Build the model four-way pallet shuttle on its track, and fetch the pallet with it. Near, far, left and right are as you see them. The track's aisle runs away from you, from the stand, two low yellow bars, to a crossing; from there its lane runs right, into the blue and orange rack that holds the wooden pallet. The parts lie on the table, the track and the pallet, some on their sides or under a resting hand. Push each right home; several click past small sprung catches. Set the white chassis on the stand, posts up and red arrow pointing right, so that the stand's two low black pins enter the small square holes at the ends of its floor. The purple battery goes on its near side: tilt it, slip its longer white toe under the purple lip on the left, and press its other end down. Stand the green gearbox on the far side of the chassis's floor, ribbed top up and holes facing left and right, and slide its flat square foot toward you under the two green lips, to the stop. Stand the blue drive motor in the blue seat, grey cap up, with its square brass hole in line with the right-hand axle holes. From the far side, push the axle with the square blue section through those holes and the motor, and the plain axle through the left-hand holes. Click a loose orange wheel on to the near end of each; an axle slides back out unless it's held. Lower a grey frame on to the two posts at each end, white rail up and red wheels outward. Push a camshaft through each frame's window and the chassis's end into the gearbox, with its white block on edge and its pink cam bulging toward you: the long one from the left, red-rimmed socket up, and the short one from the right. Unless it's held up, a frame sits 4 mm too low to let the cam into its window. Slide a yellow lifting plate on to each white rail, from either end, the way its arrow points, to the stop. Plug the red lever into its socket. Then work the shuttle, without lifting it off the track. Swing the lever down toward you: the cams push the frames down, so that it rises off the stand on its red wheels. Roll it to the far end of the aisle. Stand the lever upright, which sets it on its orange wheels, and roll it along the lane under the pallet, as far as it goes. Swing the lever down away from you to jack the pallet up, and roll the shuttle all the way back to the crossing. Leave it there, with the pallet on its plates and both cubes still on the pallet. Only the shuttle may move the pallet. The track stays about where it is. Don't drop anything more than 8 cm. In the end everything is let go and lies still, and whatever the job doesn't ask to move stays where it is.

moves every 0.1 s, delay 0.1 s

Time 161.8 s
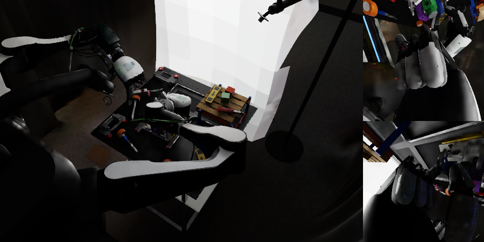C550 R490715426460588526443498418017 L442696443456564437584507447075

hold
hold
R499501499
R499501497
R500502497499500500490
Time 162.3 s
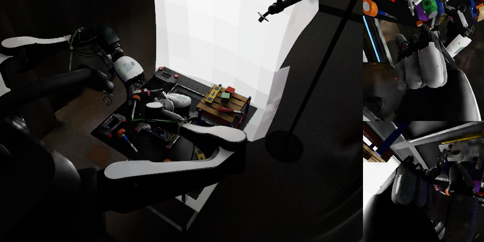C550 R490715426460588526443499418017 L442696443456564437584507447075

R500503498
R500504498
R500506498
R500507498
R500500500500500500490
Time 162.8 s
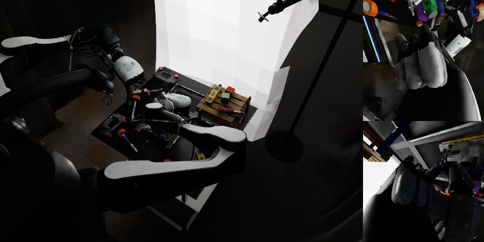C550 R490715426461588527443499418017 L442696443456564437584507447075

hold
R500500499
hold
R500498499
R500497499498500500490
R500497498
R500497498
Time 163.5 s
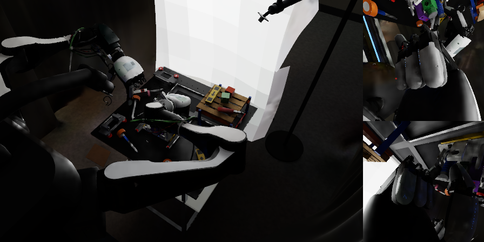C550 R490714425460588525443498418017 L442696443456564437584507447075

R500498498
R500498499
hold
hold
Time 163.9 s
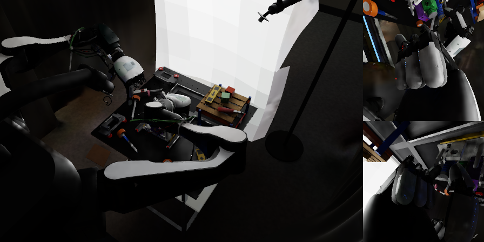C550 R490714425460588525443497418016 L442696443456564437584507447075

hold
R501501500
R501503500
R501504500
R501505500
R501507499
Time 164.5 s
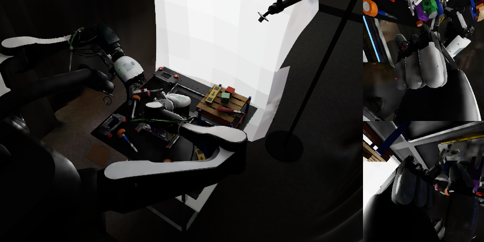C550 R490714425460588525444498417016 L442696443456564437584507447075

R501507499
R500506498
R500500500500500500490
hold
